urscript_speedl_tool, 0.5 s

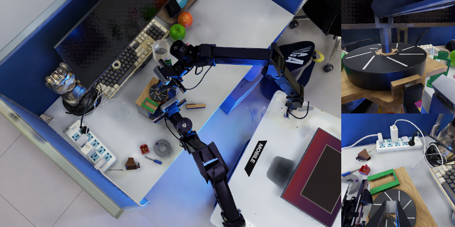R -47 1141 427, -70 50 -51, -59 0 81, 12. L -48 1232 419, -59 -3 81, 81 2 59, 26. Camera 1332, 0 96 27, 100 0 0

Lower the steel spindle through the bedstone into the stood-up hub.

speedl(in_tool([-0.058, -0.001, 0.023, 0.04, -0.09, 0.07]), a=5) # right
rq_move(255) # right
speedl(in_tool([0.000, 0.000, 0.000, 0.00, 0.00, 0.00]), a=5) # left
rq_move(220) # left
